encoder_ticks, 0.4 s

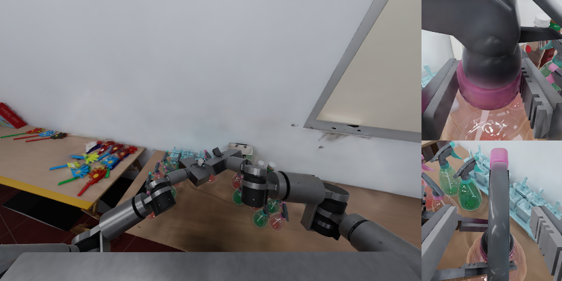R joints 152 -98 8 84 14 -68 -119, 512 -4 406, 69 45 -58, 55 -84 0, 41. L joints -102 -100 148 -88 15 37 -21, 524 1 340, 63 -68 -37, -73 -68 0, 31. Torso joints 85. Base. Camera 77 0 895, 75 0 -66, 0 -100 0
3773,929,2141,3009,2206,1274,696,41,887,911,3737,1047,2217,2466,1808,31,85,0,0,2048

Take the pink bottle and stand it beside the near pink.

3775,931,2191,3093,2210,1183,668,40,887,911,3737,1047,2217,2466,1808,0,85,0,0,2048
